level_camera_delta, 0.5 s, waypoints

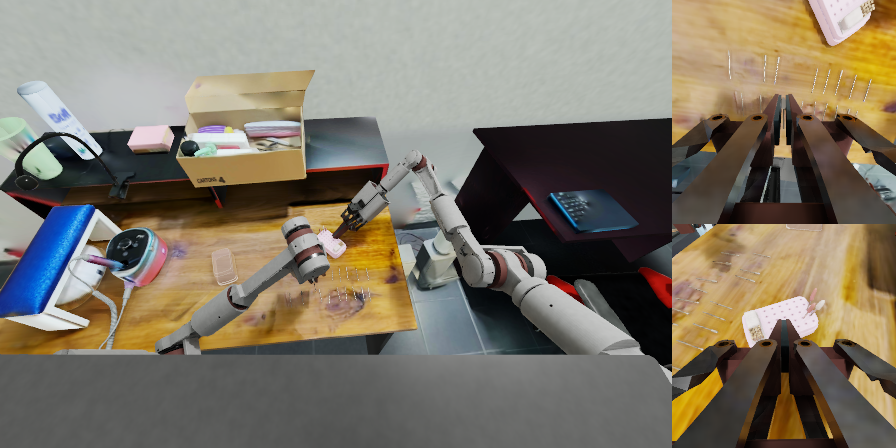R 10 722 470, -63 71 -31, -44 -1 90, 0. L -57 683 303, 2 99 16, 97 -6 23, 5. Base. Head 0 55. Camera 765, 1 82 58, 100 -1 0

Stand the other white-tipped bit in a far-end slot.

R500503498500500499500 L499478588565517504496 B500500500 E500499
